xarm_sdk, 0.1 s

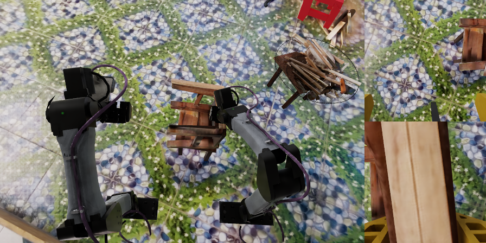R 395 -125 503, 45 -2 -89, -10 -99 -3, 43. L 284 275 736, 48 1 -88, -1 -100 -2, 93. Camera -9 40 1336, 40 0 -92, 4 -100 2
right.set_servo_cartesian([395.2, -124.6, 503.3, -178.1, -26.7, -6.5])
right.set_gripper_position(389)
left.set_servo_cartesian([283.5, 275.5, 736.5, -178.7, -28.8, -1.2])
left.set_gripper_position(850)

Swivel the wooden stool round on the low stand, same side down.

right.set_servo_cartesian([407.4, -127.8, 508.9, -178.6, -26.1, 3.6])
right.set_gripper_position(0)
